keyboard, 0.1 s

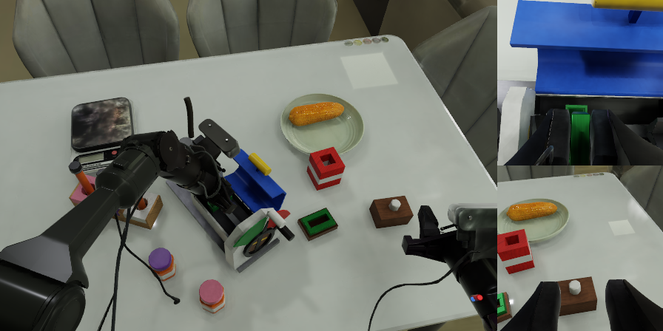R 298 559 304, 0 42 91, 100 0 0, 30. L -50 648 410, 40 87 28, 62 -3 -78, 12. Camera 743, 0 82 58, 100 0 0

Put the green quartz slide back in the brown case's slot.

L> d6 r15 s4 l1 x2
